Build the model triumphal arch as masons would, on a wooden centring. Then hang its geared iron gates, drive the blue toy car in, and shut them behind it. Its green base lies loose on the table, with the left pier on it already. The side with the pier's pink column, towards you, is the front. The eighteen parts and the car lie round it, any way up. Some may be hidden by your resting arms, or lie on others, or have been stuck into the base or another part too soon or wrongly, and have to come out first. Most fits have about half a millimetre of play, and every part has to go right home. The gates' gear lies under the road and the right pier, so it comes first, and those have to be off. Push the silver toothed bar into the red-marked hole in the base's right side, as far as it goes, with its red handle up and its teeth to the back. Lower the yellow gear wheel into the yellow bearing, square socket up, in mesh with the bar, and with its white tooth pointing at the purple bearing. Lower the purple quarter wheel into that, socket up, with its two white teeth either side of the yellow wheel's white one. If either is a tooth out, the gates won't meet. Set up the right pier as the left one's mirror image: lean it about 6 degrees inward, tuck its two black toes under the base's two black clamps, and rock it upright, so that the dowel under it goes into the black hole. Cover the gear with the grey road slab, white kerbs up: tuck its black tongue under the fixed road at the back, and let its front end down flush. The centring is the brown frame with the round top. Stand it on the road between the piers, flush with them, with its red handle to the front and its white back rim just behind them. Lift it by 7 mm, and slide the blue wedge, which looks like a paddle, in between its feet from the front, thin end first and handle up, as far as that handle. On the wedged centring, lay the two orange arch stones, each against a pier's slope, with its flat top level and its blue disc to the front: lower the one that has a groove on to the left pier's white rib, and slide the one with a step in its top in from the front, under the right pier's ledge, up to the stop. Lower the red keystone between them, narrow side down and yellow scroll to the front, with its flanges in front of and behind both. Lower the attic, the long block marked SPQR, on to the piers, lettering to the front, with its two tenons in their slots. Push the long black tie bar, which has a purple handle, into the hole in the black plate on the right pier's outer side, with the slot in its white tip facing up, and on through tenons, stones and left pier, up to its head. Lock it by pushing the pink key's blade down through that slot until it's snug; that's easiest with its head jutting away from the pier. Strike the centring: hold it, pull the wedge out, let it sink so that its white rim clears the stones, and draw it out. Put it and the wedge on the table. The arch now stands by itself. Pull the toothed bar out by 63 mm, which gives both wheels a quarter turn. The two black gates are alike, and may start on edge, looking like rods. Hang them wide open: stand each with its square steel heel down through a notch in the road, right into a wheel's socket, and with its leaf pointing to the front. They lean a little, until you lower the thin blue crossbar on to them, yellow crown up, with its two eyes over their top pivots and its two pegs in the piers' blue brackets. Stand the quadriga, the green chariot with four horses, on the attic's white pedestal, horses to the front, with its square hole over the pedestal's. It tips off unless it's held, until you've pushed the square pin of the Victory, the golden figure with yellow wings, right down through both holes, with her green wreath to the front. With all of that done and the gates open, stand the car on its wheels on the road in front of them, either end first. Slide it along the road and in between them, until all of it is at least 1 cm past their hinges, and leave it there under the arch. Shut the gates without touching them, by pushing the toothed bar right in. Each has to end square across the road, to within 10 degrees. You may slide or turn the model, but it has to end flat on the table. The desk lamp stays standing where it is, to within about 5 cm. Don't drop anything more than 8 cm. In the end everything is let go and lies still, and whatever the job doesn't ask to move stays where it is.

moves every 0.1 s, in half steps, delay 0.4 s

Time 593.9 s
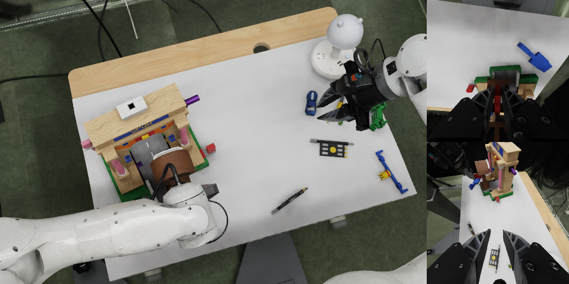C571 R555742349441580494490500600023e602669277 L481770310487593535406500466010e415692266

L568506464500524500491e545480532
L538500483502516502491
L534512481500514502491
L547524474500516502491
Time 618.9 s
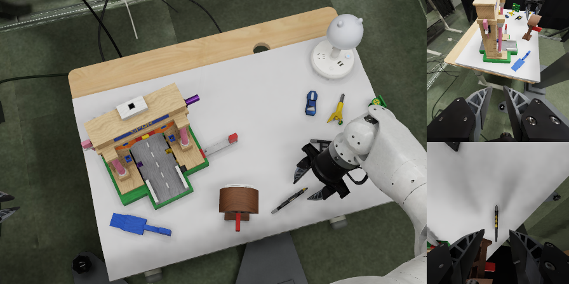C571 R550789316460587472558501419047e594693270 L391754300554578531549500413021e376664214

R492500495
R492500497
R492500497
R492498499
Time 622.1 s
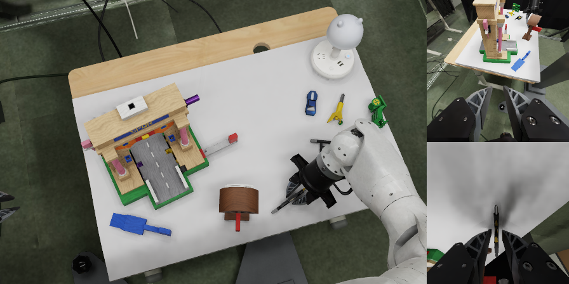C571 R545799312458586471557501418013e587703266 L391754300554578531549500413021e376664214

R496500498500500500495
hold
hold
hold
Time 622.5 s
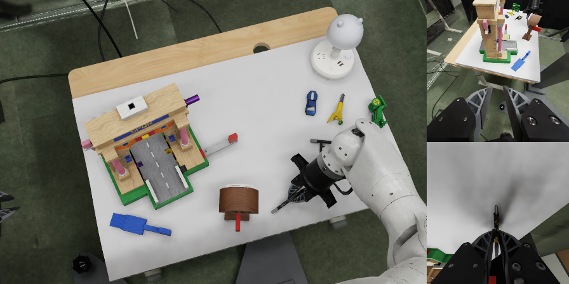C571 R545799312457586471557501418006e587703266 L391754300554578531549500413021e376664214

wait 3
R500478500
R500458500
R506444505504498498495
R508442505506496497495
R505432511517488494495
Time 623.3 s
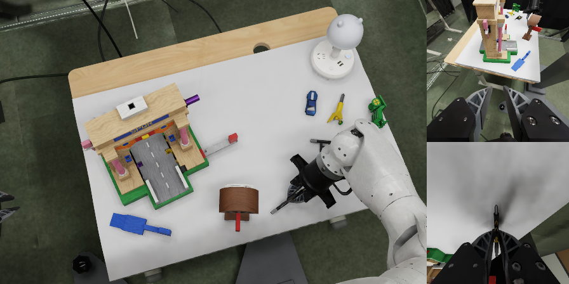C571 R544798312457585471557501418006e587703266 L391754300554578531549500413021e376664214

R500424518525482492495e540462480
R498422522531480491495e538460481
R496426516529480491495
R495430514529478491495
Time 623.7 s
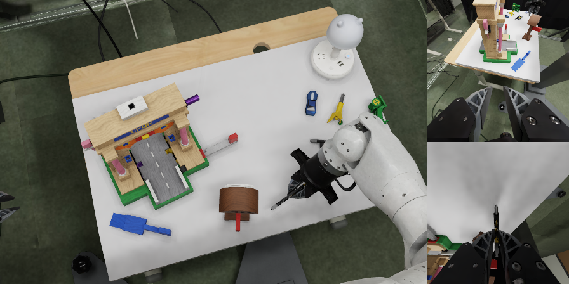C571 R543785313459588475560505420006e594697263 L391754300554578531549500413021e376664214

R492432519531478491495
R486436519531478491495
R484440517531480489495
R478446516531480491495
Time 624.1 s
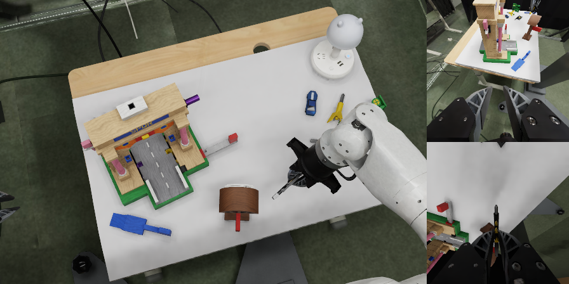C571 R541772318465593488569517430006e600690261 L391754300554578531549500413021e376664214

R472450515531478491495
R466458515531478491495
R460462514531478493495
R453470512531480493495
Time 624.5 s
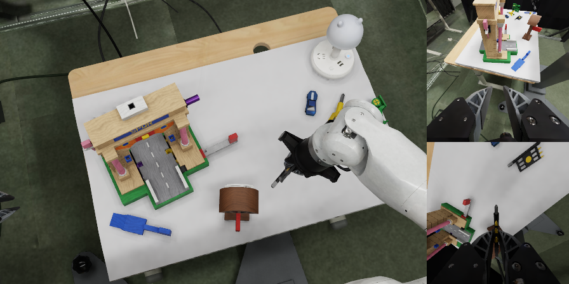C571 R538759322472596505580526446006e604682260 L391754300554578531549500413021e376664214

R449476513531480493495
R437486508531480493495
R433490510531480493495
R423496507528478497495
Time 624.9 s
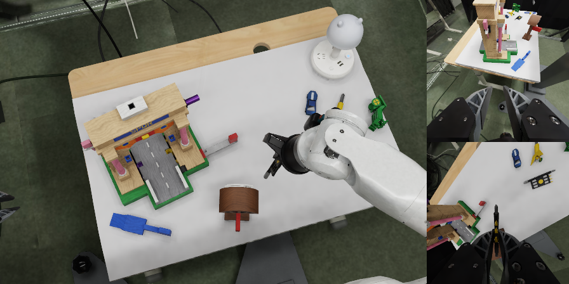C571 R531751325476595522589530465006e605681261 L391754300554578531549500413021e376664214

R421502509530480497495
R445502503518488500495
R444506499514488499495
R439512506523486494495
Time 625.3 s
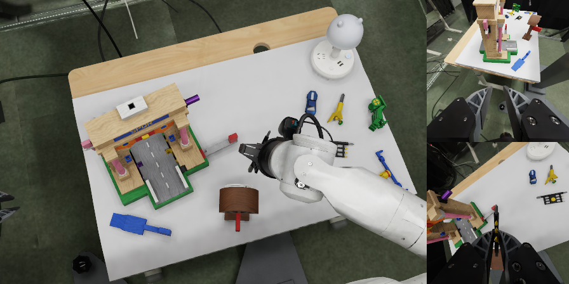C571 R520750327478589540594529485006e601688262 L391754300554578531549500413021e376664214

R442516499516488498495
R442516501516488498495
R435522504520486496495
R432524500518486498495
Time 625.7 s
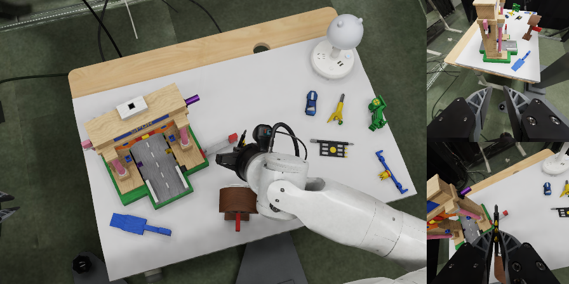C571 R509751328476583551596527500006e595697263 L391754300554578531549500413021e376664214

R434524500518488498495e450542493
R432528502520488496495e448542493
R426534493518488496495
R454518498510492499495
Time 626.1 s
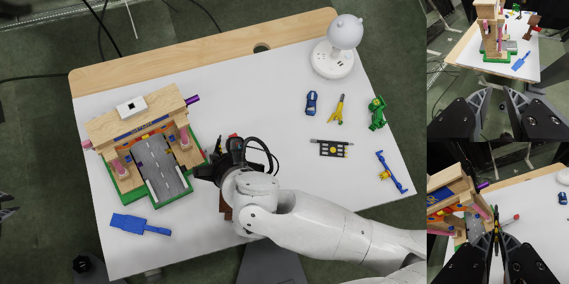C571 R497756328474576560596523513006e587705263 L391754300554578531549500413021e376664214

R456518500510492499495
R445526505516490496495
R430536497516488496495
R454518502512494499495
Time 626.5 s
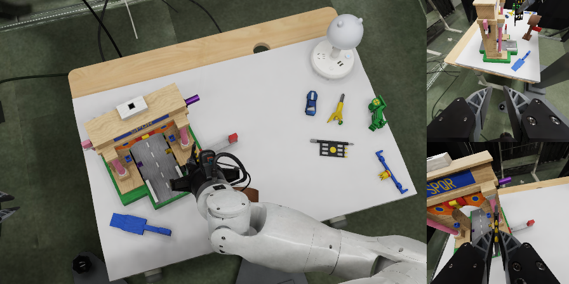C571 R484762327470568567595517525006e577712262 L391754300554578531549500413021e376664214

R454518500512492499495
R444526501516490496495
R434536498516488496495e440524492
R454518502510492499495e459516490
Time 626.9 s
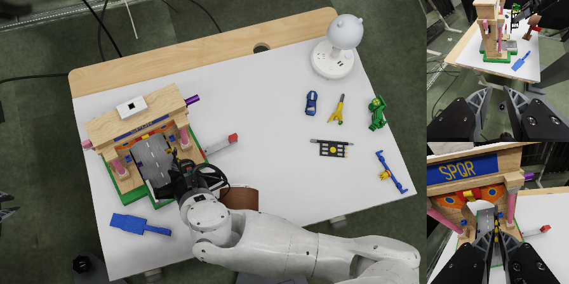C571 R475767327468562572594512532006e570716263 L391754300554578531549500413021e376664214

R458522498508494499495
R453524504512494497495
R452526501510494497495
R470510503506496499495
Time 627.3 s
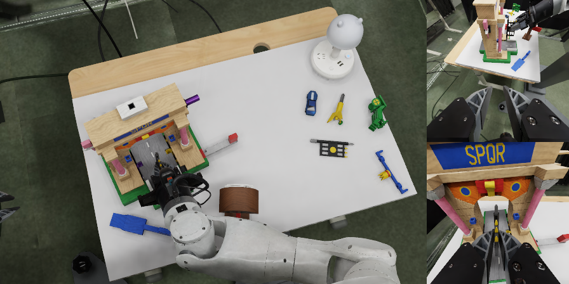C571 R465772327464555575592506540006e562719263 L391754300554578531549500413021e376664214

R477506510
R480508518504498500495
R480508518
R487504511
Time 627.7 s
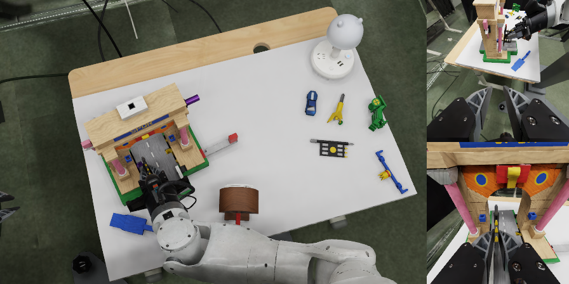C571 R457777327462551577590501544006e555721263 L391754300554578531549500413021e376664214

R489502511
R491502511
R491502513
R491502513
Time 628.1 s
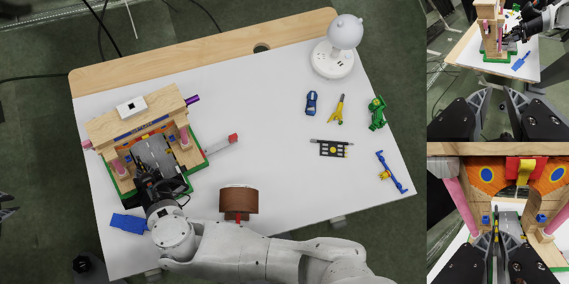C571 R454779329461549578590501545006e551721264 L391754300554578531549500413021e376664214

R493502513
R493502513
R493502511
R495498508
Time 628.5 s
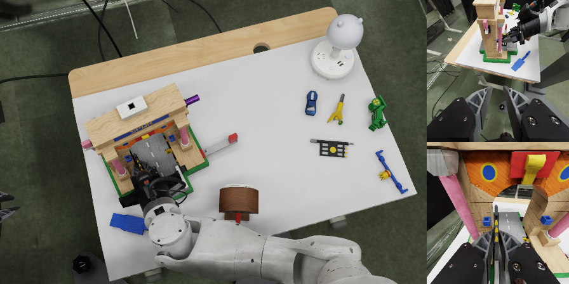C571 R452780331461549578589500545006e549721264 L391754300554578531549500413021e376664214

R498498504
R500498504
R500498504
R500498504
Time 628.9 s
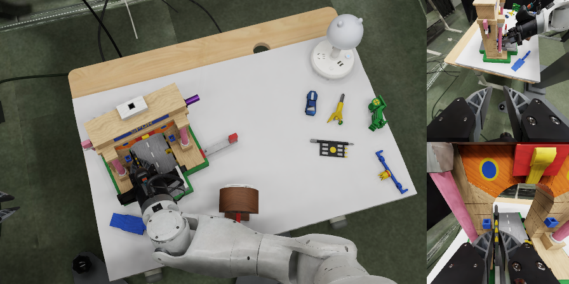C571 R451781332461549578589500545006e547721265 L391754300554578531549500413021e376664214

R500498504
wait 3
R500504500498500498495
R502510498
R502512498498500498495
R502512498496498498495
R500508498
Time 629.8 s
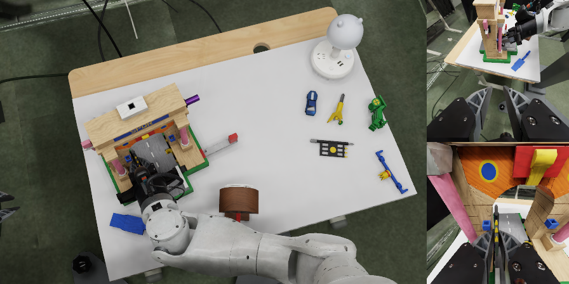C571 R451781333461549578589500545006e547721265 L391754300554578531549500413021e376664214

hold
hold
hold
hold
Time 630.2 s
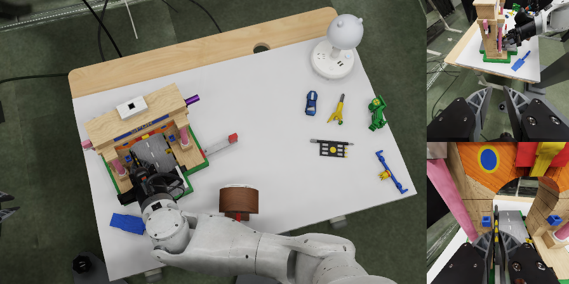C571 R451783332461551576589500545006e546721265 L391754300554578531549500413021e376664214

R504502502
R504502502
R504500502
hold
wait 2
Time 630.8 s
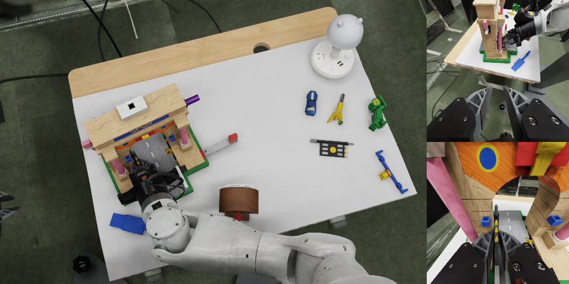C571 R451783332461552576589500545006e547721265 L391754300554578531549500413021e376664214

hold
hold
hold
R500504498
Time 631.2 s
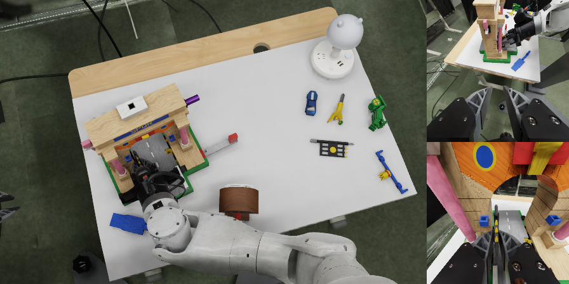C571 R451783333461552576589500545006e547721265 L391754300554578531549500413021e376664214

R498510498
R498514498
R496514496
R500508498
R500504498
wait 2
R500506498
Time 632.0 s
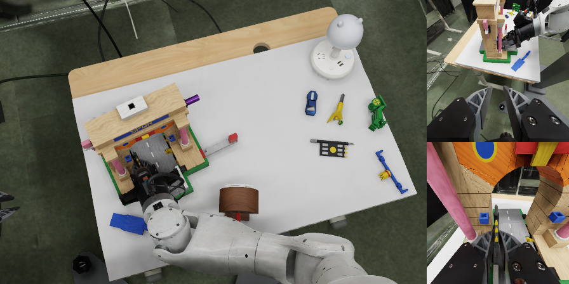C571 R451786333461552576589500546006e546721265 L391754300554578531549500413021e376664214

R500510498
R500512500
R500514500
R500508500
R500504498
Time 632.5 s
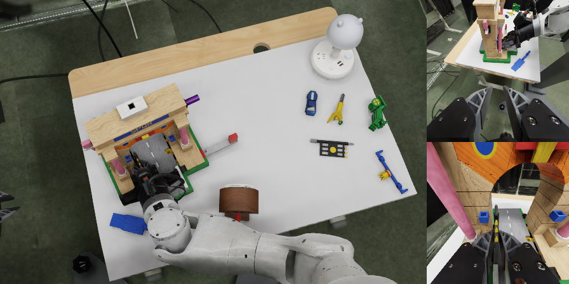C571 R451786333461552576589500545006e546721265 L391754300554578531549500413021e376664214

hold
hold
hold
hold
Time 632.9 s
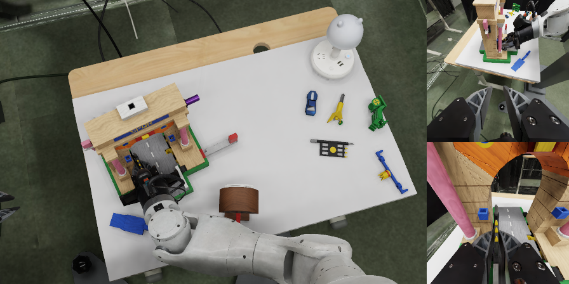C571 R451788333461551576589500545006e545721265 L391754300554578531549500413021e376664214

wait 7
R500504500500500498514
R500504500500500498513
R500502498500500498510
hold
hold
hold
hold
hold
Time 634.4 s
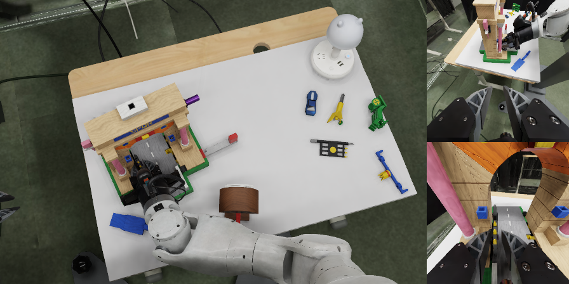C571 R452788333462552576589499545017e545721265 L391754300554578531549500413021e376664214

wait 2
R505492488
R512484477
R526472460
R537462451
R551444473495494493509
R566432500489488487509
R578442525491486485510
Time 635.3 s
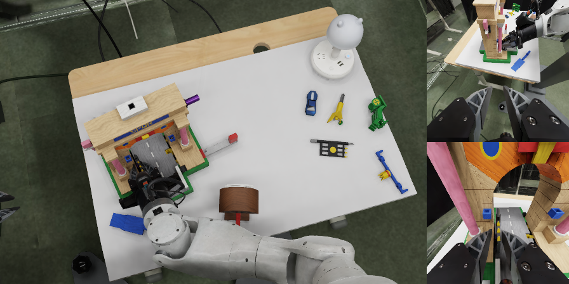C571 R452785329461551577589499545018e548721264 L391754300554578531549500413021e376664214

R580466528494484483506e579468514
R576482525494486483500e568468508
R576490521491488485505
R579496519490486483505
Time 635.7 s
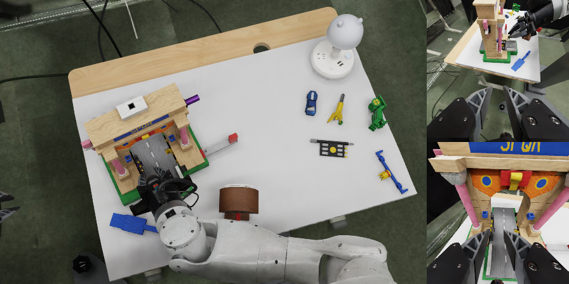C571 R461773324460558571586497551027e561718264 L391754300554578531549500413021e376664214

R582492528492486481500
R580494528492484483500
R580494530492484483500
R582496530494486481500e547452511
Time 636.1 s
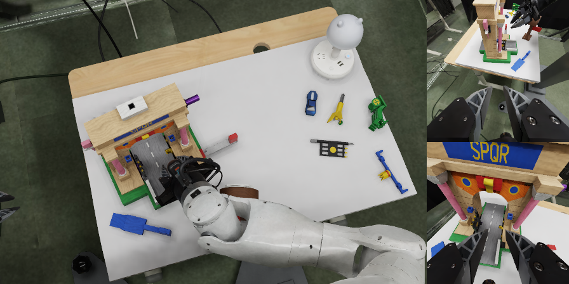C571 R477769328459568561578491562035e576710268 L391754300554578531549500413021e376664214

R580494530494486483507e541452510
R580498524490484483507
R576498527492486483505
R577496531494488483505
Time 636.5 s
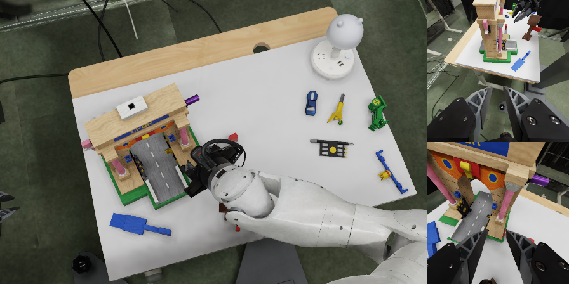C571 R489769332460576552570488571035e585702272 L391754300554578531549500413021e376664214

R580500528494486483500
R583498532494486481500
R556496523497494488500
R554494525497492490500
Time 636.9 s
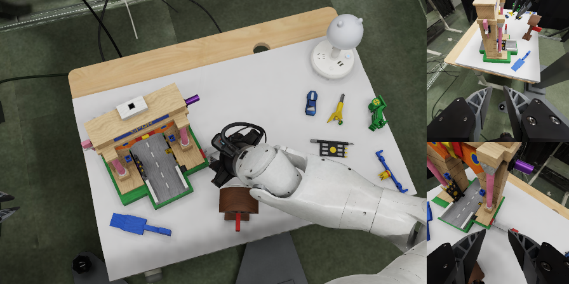C571 R502769335463583541559487579043e592692274 L391754300554578531549500413021e376664214

R564500520491486485500
R577496531492488481500
R573494531494488483500
R576496529494486483500
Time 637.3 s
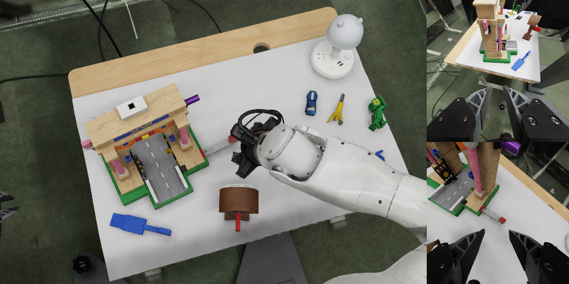C571 R515769338468589534550485585046e596684276 L391754300554578531549500413021e376664214

R576498529491486485500
R575498531491488485500
R575500531494488483500
R573502531494486483500
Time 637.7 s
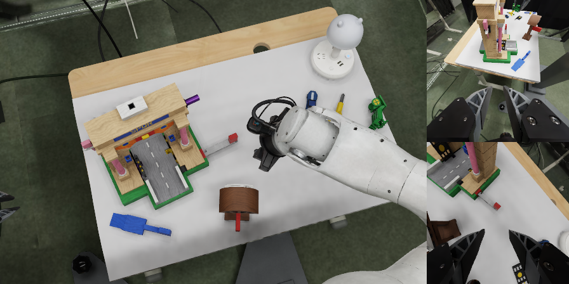C571 R528770341476594524538487591046e597679279 L391754300554578531549500413021e376664214

R574506529491486485500
R570512529491486485500
R562514524491486485500
R548530519493488489500
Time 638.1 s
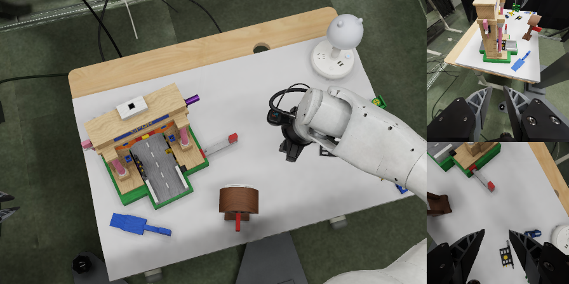C571 R543771345485598515526489596046e597675281 L391754300554578531549500413021e376664214

R539540518495492491500
R531544509495494493500
R522536506496494496500
R512520501
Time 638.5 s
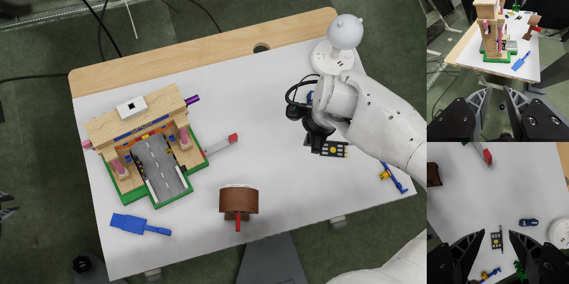C571 R558776350495600507514493599046e594675285 L391754300554578531549500413021e376664214

R506520499
R504522500498500498500
R506524499
R502520500
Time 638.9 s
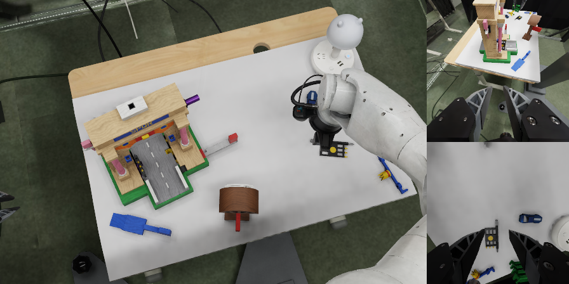C571 R563782352498600505510495599046e591677287 L391754300554578531549500413021e376664214

R504516498498498500500
R504514498
R504514498
R504514498
